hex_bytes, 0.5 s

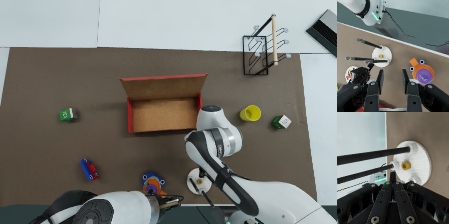R 168 784 -169, 1 62 -78, 0 78 62, 0. L 15 600 -220, 38 89 -25, -90 29 -34, 36. Camera 882, 2 99 15, 100 -2 0

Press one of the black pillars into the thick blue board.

7FB803A1D80980780FFFC91B5F297070C4BFA15980
